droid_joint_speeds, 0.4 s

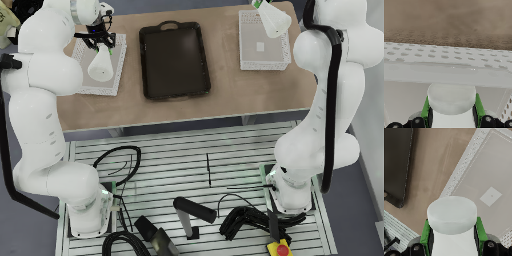R joints -2 20 -3 -82 24 91 -31, 626 -360 215, -13 41 -90, 39 -82 -43, 46. L joints -13 27 6 -96 -3 112 -1, 612 320 32, -18 1 -98, -7 -100 0, 46. Camera -268 0 1120, 40 -3 -92, -10 -99 -2

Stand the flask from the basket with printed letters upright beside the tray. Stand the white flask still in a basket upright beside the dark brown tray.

[-0.07, -0.31, 0.13, -0.49, 0.48, 0.15, -0.60, 0.92, 0.24, -0.35, -0.07, -0.09, -0.44, -0.09, 0.56, 0.92]
